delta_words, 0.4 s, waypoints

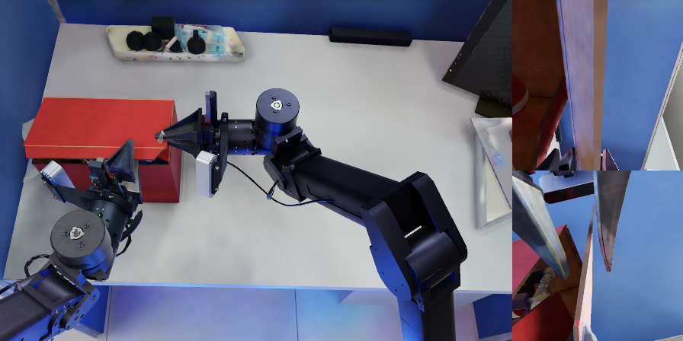R -108 673 375, -100 0 -3, -1 -95 32, 3. L -154 662 338, 16 9 98, -4 -99 9, 28. Camera 868, 5 90 43, 100 -5 0

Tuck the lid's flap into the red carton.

R right 0 tipaway 0 close 3 L right 3 down 33 near 5 tipnear 6 cw 2 tipleft 4 open 1
